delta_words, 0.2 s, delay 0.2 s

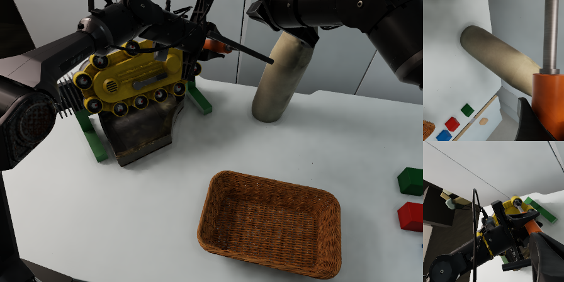R 78 283 494, -46 50 73, 70 71 -4, 0. L 23 418 575, 70 58 43, 21 -73 64, 23. Camera 715, 1 79 61, 100 -2 0

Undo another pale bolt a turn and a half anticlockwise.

R tipaway 0 L right 7 up 3 near 7 cw 1 close 23
